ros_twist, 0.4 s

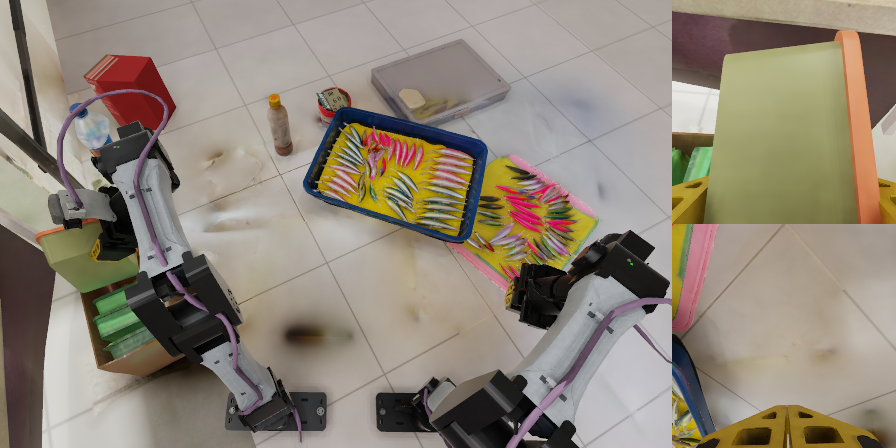R 185 -285 198, 22 16 -96, -94 29 -17, 0. L 262 457 271, -39 78 -48, 86 50 10, 56. Camera -4 33 854, 46 0 -89, 1 -100 0

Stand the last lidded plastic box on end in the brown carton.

right_twist: {linear: {x: 0.000, y: 0.000, z: 0.000}, angular: {x: 0.00, y: 0.00, z: 0.00}}
right_gripper: {position: 0.000}
left_twist: {linear: {x: 0.002, y: 0.010, z: -0.020}, angular: {x: -0.07, y: 0.00, z: -0.02}}
left_gripper: {position: 0.035}
